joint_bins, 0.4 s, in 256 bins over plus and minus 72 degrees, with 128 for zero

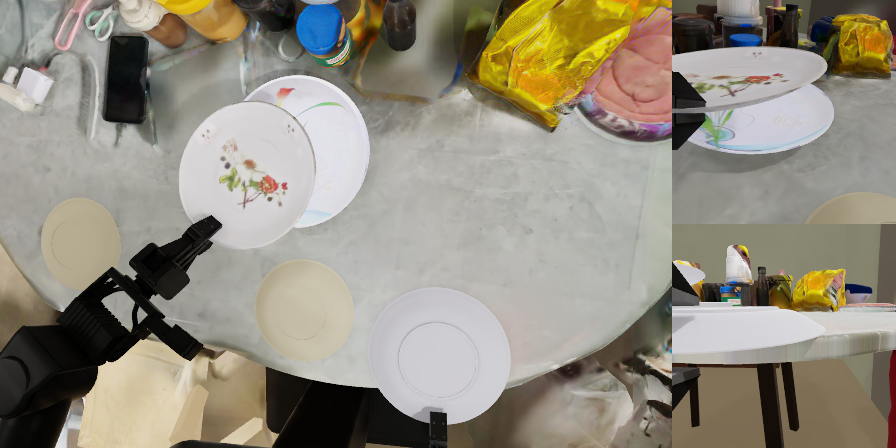R joints 56 -17 31 -70 -119 -21 78, -44 -238 9, 99 -1 -17, -17 0 -99, 47. L joints 41 25 -4 -122 -72 -21 -18, 276 117 110, 65 -57 -51, -47 22 -85, 3. Camera 303 -205 712, -3 19 -98, -1 -98 -19

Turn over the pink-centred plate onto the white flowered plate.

128 128 128 128 128 128 128 111 110 129 119 139 120 124 124 0
